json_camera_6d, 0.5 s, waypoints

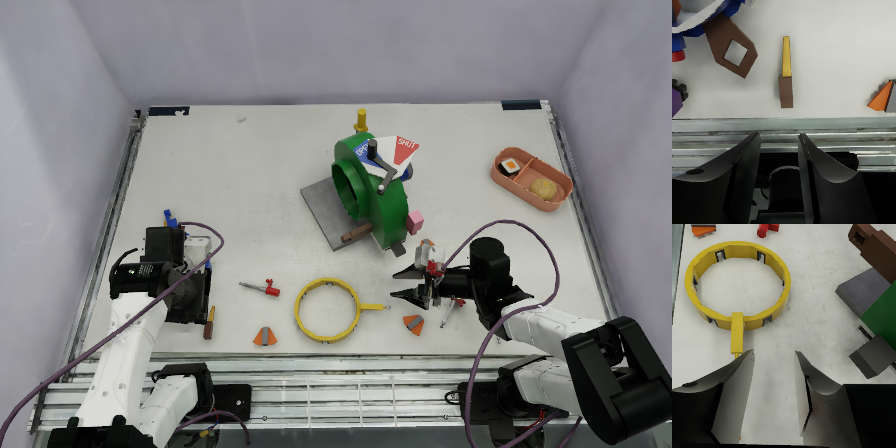R 122 122 945, -95 -3 31, 16 -91 39, 33. L -276 179 917, 2 24 97, 100 3 -2, 31. Camera 971, -2 -51 -86
{"right": {"position": [0.122, 0.122, 0.945], "rotation": [-0.268, -0.418, -0.868, 0.160, -0.908, 0.388], "gripper": 0.033}, "left": {"position": [-0.276, 0.179, 0.917], "rotation": [0.038, -0.969, 0.243, 0.999, 0.033, -0.025], "gripper": 0.031}}

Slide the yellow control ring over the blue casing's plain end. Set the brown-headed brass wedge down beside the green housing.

{"right": {"position": [0.109, 0.158, 0.956], "rotation": [-0.275, -0.479, -0.833, 0.085, -0.876, 0.476], "gripper": 0.034}, "left": {"position": [-0.276, 0.201, 0.933], "rotation": [0.032, -0.957, 0.290, 0.999, 0.022, -0.036], "gripper": 0.032}}
